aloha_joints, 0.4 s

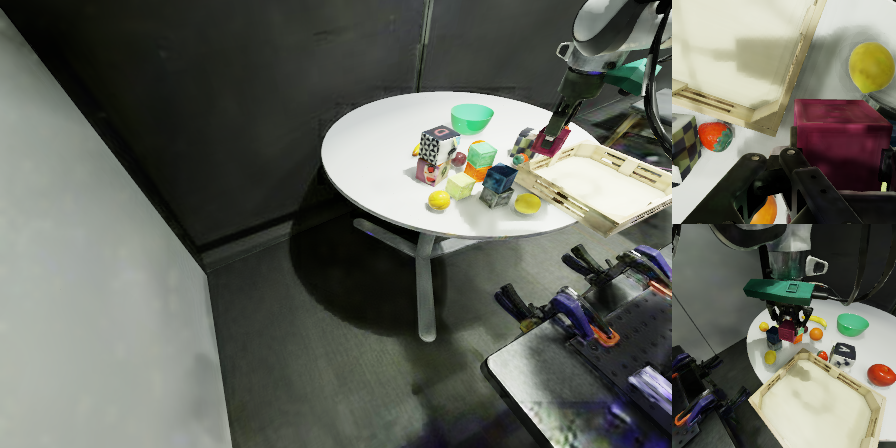R joints -9 11 -11 -133 4 144 -40, 493 -185 173, 1 0 -100, -30 95 0, 49. Camera 147 547 551, 66 -25 -71, -42 -90 -8
[-0.165, 0.200, -0.192, -2.317, 0.073, 2.518, -0.705, 0.55]

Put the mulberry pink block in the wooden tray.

[-0.241, 0.218, -0.228, -2.334, 0.096, 2.542, -0.836, 0.09]
